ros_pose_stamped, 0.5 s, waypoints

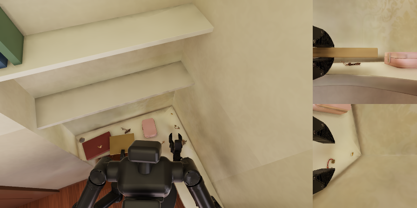R 331 -206 135, 91 -3 -40, -3 -100 0, 48. L 216 212 48, 100 1 1, 1 0 -100, 18. Camera -134 -50 1417, 51 0 -86, 1 -100 1
right_pose: {position: {x: 0.3311, y: -0.2057, z: 0.1352}, orientation: {x: 0.837, y: -0.013, z: 0.546, w: 0.009}}
right_gripper: {position: 0.0485}
left_pose: {position: {x: 0.2158, y: 0.2117, z: 0.0484}, orientation: {x: -0.499, y: 0.496, z: -0.499, w: 0.506}}
left_gripper: {position: 0.0182}

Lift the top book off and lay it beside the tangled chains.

right_pose: {position: {x: 0.3307, y: -0.2062, z: 0.1357}, orientation: {x: 0.838, y: -0.014, z: 0.546, w: 0.009}}
right_gripper: {position: 0.0488}
left_pose: {position: {x: 0.2263, y: 0.1538, z: 0.0204}, orientation: {x: -0.486, y: 0.512, z: -0.513, w: 0.489}}
left_gripper: {position: 0.0000}
